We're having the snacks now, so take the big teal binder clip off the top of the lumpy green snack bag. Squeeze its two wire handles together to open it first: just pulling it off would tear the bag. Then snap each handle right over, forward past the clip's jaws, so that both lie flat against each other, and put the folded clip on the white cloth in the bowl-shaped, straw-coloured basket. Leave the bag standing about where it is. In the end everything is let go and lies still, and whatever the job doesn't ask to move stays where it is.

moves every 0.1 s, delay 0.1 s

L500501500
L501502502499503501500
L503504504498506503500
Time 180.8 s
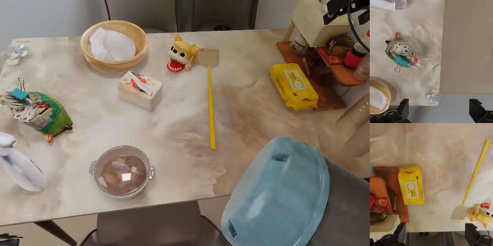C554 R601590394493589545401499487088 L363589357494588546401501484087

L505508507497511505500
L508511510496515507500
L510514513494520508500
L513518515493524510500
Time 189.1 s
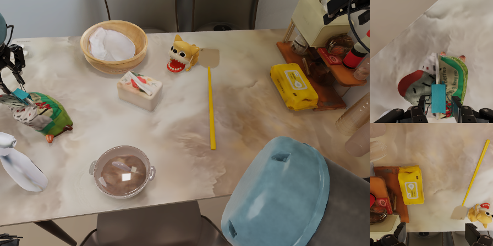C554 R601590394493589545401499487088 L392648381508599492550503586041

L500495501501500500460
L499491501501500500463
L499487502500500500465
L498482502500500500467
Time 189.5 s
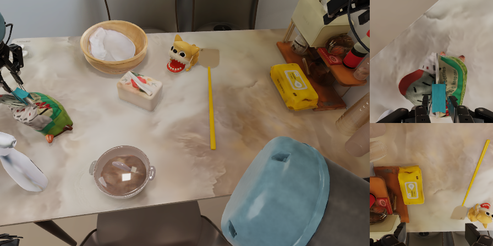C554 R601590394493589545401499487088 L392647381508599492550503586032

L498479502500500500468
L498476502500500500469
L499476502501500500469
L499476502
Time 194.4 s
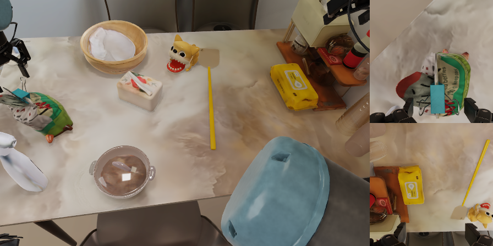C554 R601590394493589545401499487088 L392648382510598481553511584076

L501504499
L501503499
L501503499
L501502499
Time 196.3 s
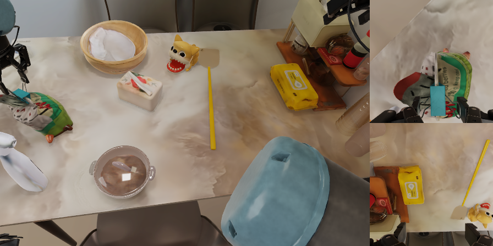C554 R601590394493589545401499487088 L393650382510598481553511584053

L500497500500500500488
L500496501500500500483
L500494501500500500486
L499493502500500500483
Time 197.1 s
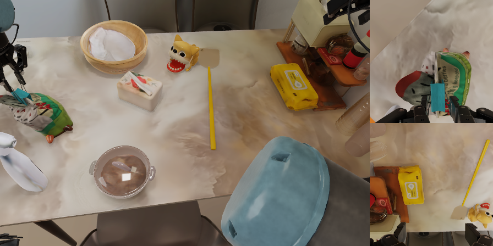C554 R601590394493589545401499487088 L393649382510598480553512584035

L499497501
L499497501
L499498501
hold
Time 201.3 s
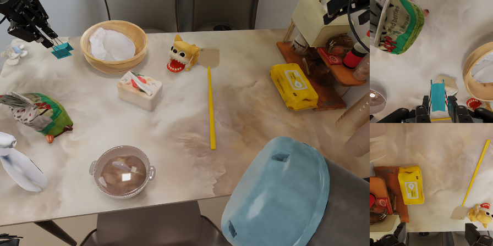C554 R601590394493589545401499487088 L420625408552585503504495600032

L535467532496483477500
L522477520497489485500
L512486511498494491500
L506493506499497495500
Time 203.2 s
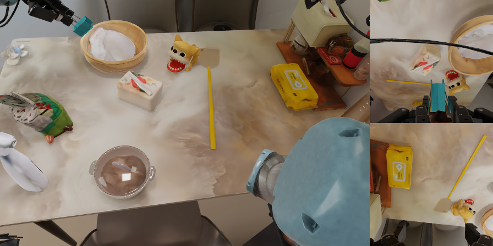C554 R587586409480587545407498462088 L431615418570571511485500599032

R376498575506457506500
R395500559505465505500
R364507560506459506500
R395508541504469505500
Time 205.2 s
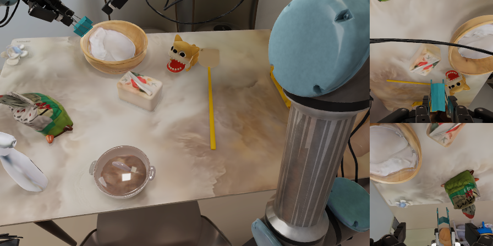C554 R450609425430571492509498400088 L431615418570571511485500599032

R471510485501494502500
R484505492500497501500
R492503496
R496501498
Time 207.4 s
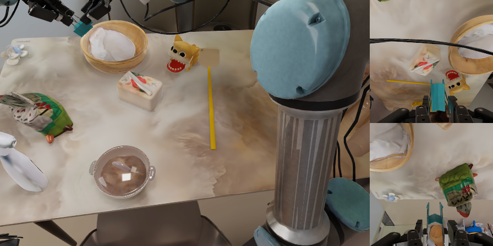C554 R438614419429569488516499401042 L431615418570571511485500599032

R498505499
R498505499
R498505499
R497505499
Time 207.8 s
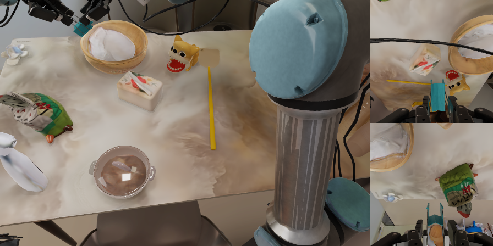C554 R438615419429569488516499401042 L431615418570571511485500599032

R497505499
R498505499
R498504499500500500460
R499504499500500500460
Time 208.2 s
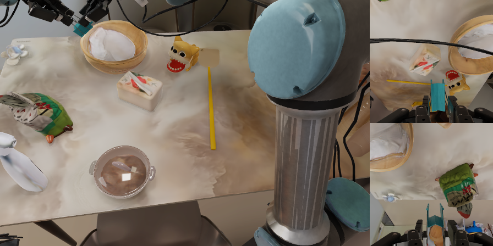C554 R437616419429569488516499401042 L431615418570571511485500599032

R499503499500500500460
R500503499
R500503499499500500469
R500502499499500500476
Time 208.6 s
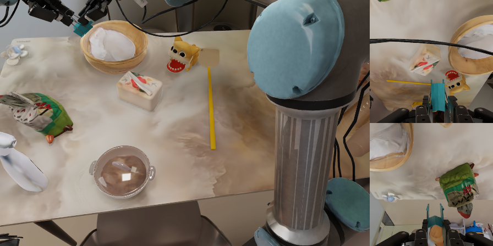C554 R437616419429569488516500401024 L431615418570571511485500599032

R500502499499500500476
R500502499500500499476
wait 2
L501501500500500500540
L502503500500500500540
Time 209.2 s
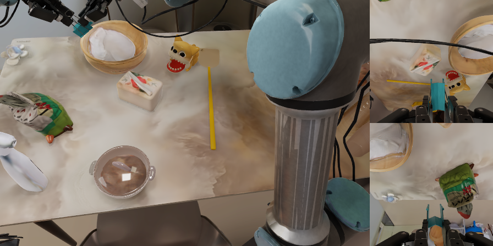C554 R437617419429569488516499401024 L431615418570571511485500599032

L503504501500500500540
L505505501500500500540
L503505501500500500531
R501499502 L501504501500500501515
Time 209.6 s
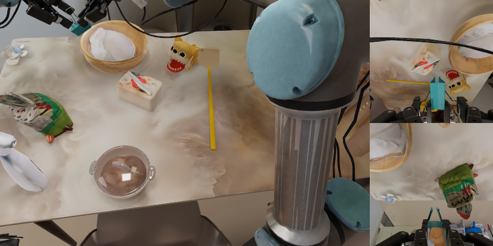C554 R436617418429570488516499401025 L432616418570570511485500599064

R501499502 L495500500
R501499502 L490497498
R500499502 L488495498
R500499501 L488494499
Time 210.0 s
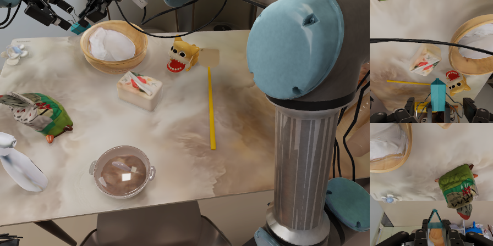C554 R437617418429570488516499401025 L431616418570571511485500599072

L490494499
L492495499
L493496499
L494496499
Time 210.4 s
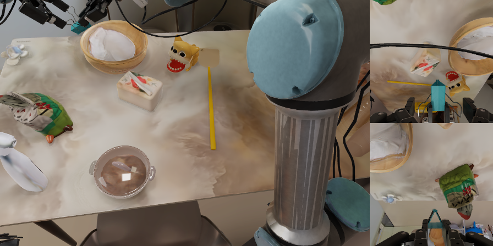C554 R437617419429570488516499401025 L429615417570571511485500599072

L495497499
L495497500
L495497500
L495497500
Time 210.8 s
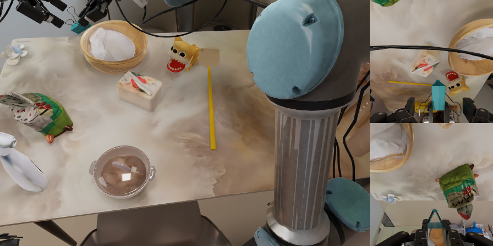C554 R437617419429570488516499401025 L428614417570571511485500599072

L496497500
L496497500
L496497500
L496497500500500500460
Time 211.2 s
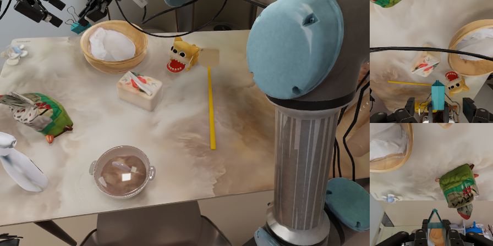C554 R437617419429570488516499401025 L427614417570571511485500599072

L496497500500500500460
L497497500500500500460
L497497499
L498498500500500500465
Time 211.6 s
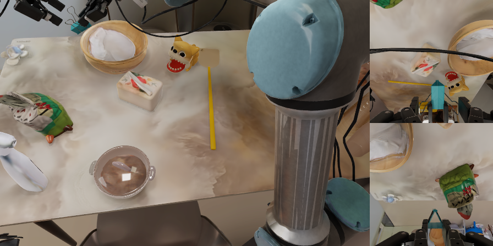C554 R437617419429570488516499401025 L426613417570571511485500599054

L498499500500500500481
L498499500500500500495
L499499500500499500495
hold
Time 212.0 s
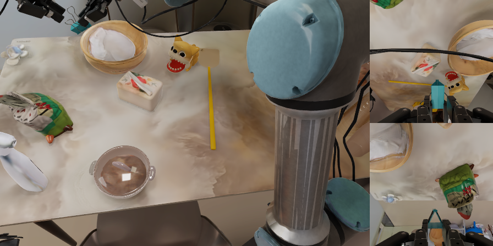C554 R437617419429570488516499401025 L426613417570571511485500599027

hold
hold
hold
hold
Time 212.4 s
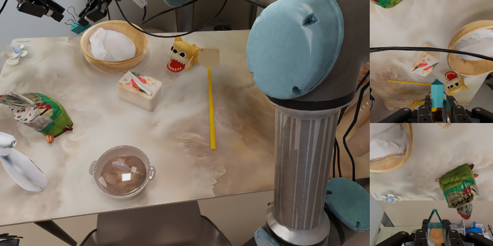C554 R437617419429570488516499401025 L426612417570571511484500599026

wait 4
L504503502
L508505503
L512509504
L514513504
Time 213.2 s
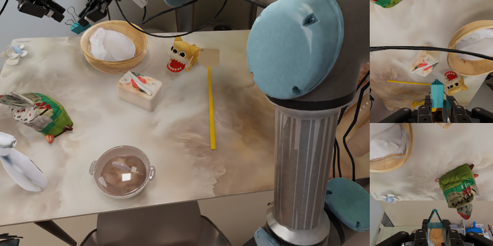C554 R437617419429570488516499401025 L427613417570571511484500599026

L512513503
L510512502
L508510502500500500515
L507509502500500500515
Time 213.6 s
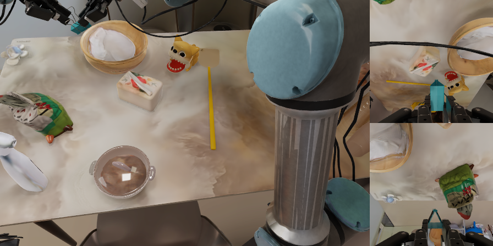C554 R437617419429570488516499401025 L429615418570571511484500599026

L506508501500500500515
L506508501499500500515
L508511501499500500506
L510514502
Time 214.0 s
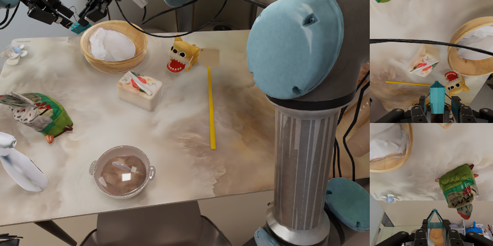C554 R437617419429570488516499401025 L431617418570571512484499599041

L512518502
L510515502
L511516502
L512517502
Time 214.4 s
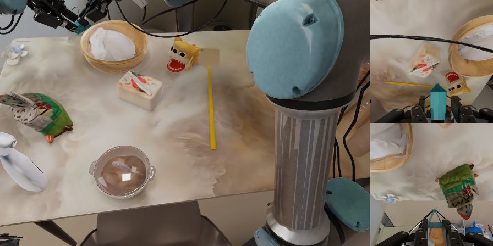C554 R437617419429570488516499401025 L434620419570571511484500599041

L513518503
L512517502
L513518502
L513518502
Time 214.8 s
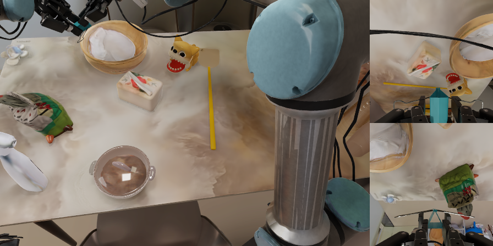C554 R437617419429570488516499401025 L436624419570571511484500599041

L512517502
L511516502
L509514502
L507510501
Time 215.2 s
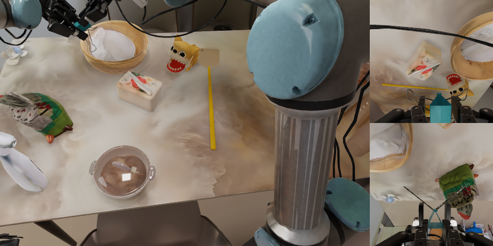C554 R437617419429570488516499401025 L439627419570571511484500599041

L505508501
L500501500
L495494499
L490489499
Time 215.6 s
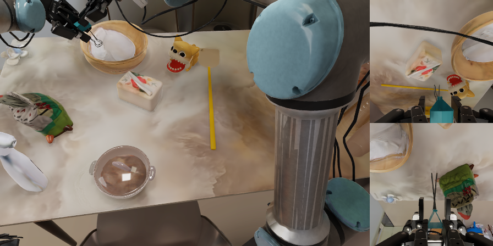C554 R437617419429570488516499401025 L440629420570571511484500599041

L487484499
L488483499
L487482499
L487482499
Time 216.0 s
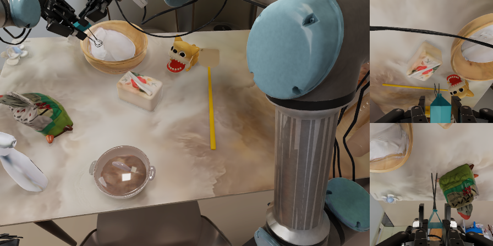C554 R437617419429570488516499401025 L438626419570571511484500599041

L486480498
L485479498
L485479498
L485479498
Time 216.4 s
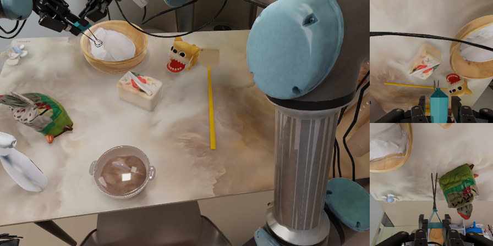C554 R437617419429570488516499401025 L434622419570571511484501599041

L485480498
L484480498
L484480498
L483480498
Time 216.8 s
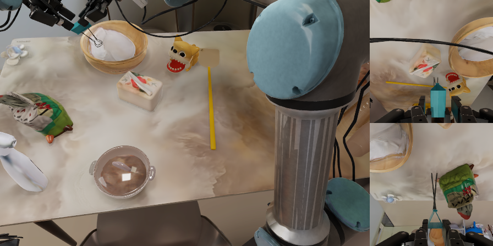C554 R437617419429570488516499401025 L431618418570571511484501599041

L483480498
L483481498
L487485499
L491489499
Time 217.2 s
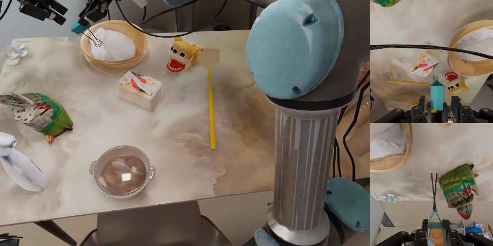C554 R437617419429570488516499401025 L427613417570571511484501599041

L495493500
L498496500
L499497500
L499498501
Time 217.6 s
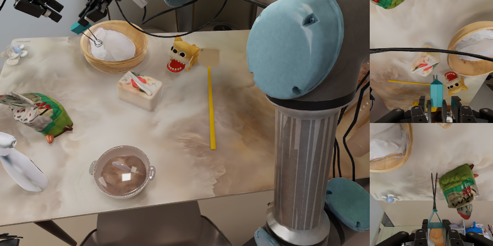C554 R437617419429570488516499401025 L425612417570571511484501599041

hold
hold
hold
hold
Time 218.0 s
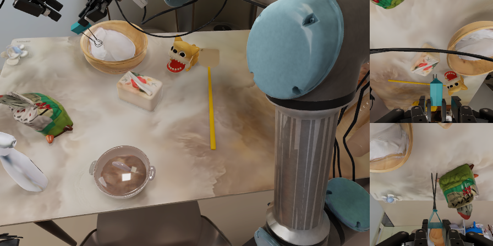C554 R437617419429570488516499401025 L425611417570571511484500599041

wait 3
R500502504499501499490
R498509516497505495490
R497518534495511490490
R496531554492519483490
R497543571490527477490
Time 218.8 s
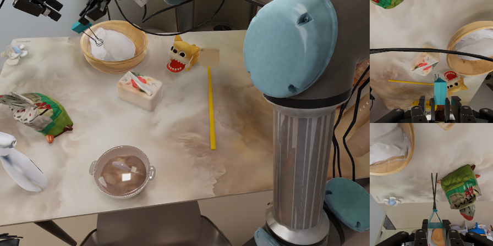C554 R436619424432573490510496401025 L425611418570571511484500599041

R499552584489534473490
R504559591490539470490
R509562593492543469490
R514562590494544470490
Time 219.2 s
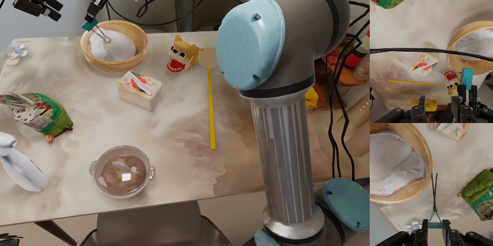C554 R436631444449586500480488403025 L425611418570571511484500599041

R518558582497543472490
R519552571499540476490
R519543557500534480490
R515532541501526485490
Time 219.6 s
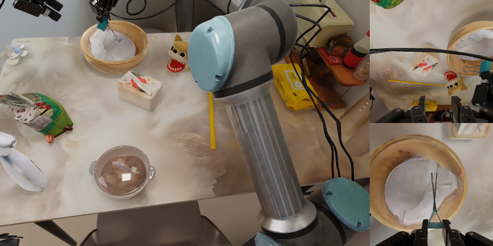C554 R440643461469595510449493414025 L425611418570571511484500599041

R511522526501517490490
R507514514501510494490
R503508507500505497490
R501505503
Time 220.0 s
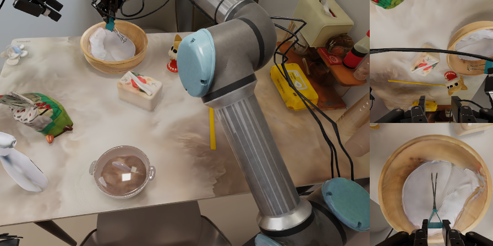C554 R443649469481597516435499424025 L425611418570571511484500599041

R500504501
R500503500
R500503500
hold
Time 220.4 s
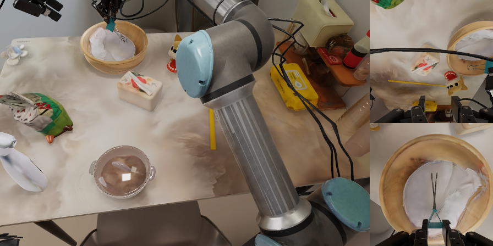C554 R443649470482597516434500425025 L425611418570571511484500599041

hold
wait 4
R500505500
R500511500
R500517500
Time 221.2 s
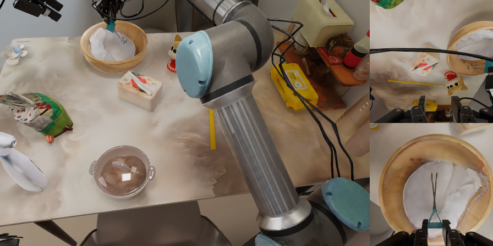C554 R443650470482597516434500425025 L425611418570571511484500599041

R500520500
R500517500
R500516500
R500516500
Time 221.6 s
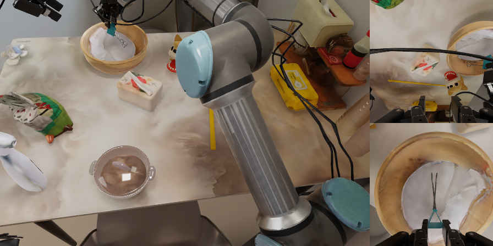C554 R443655470482597516434500425025 L425611418570571511484500599041

R500516500
R500515500
R500515500
R500514500
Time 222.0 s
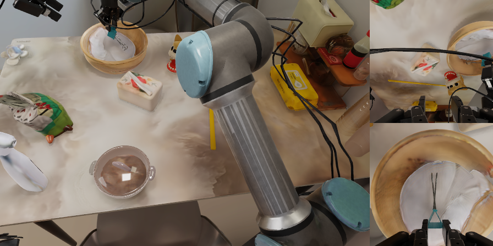C554 R443658470482597516434500425025 L425611418570571511484500599041

R500514500
R500512499
R500512499
R500511499
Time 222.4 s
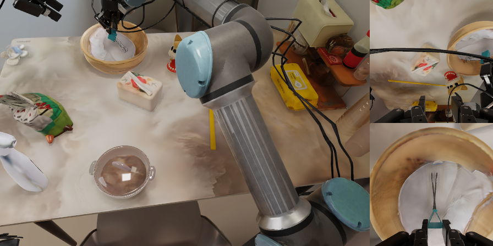C554 R443661470482597516434500425025 L425611418570571511484500599041

R500510500
R500509500
R500508500
R500507500
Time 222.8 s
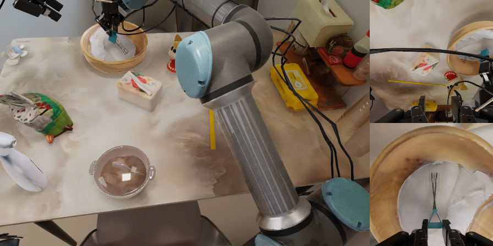C554 R443663470482597516434500425025 L425611418570571511484500599041

R501507500
R501506500
R501506500
R500505500
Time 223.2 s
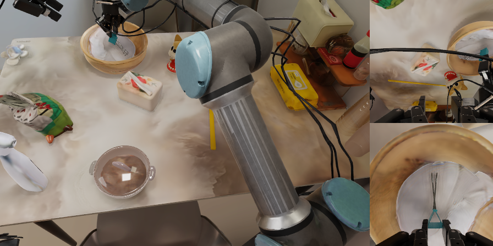C554 R443664470482597516434500425025 L425611418570571511484500599041

R500505500
R500505500
R500506500
R500506500
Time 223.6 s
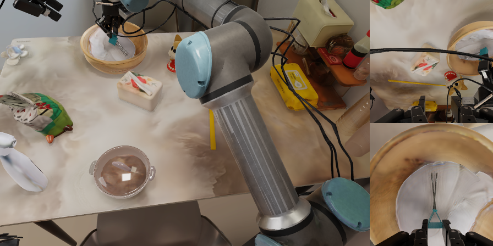C554 R443665470482597516434500425025 L425611418570571511484500599041

R501506500
R501506500
R501506500
R501505500
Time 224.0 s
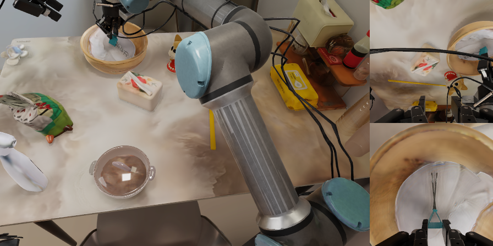C554 R443666470482597516434500425025 L425611418570571511484500599041

R500504500
R500503500
R500502500
hold
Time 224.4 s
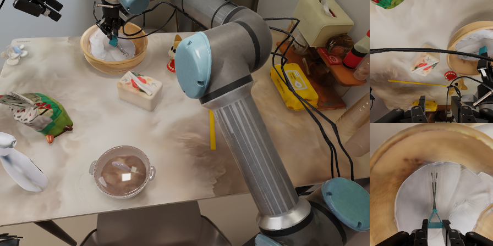C554 R443667470482597516434500425025 L425611418570571511484500599041

hold
R501500500500500500534
R501500499500500500534
R501499499500500500534
R501498499500500500534
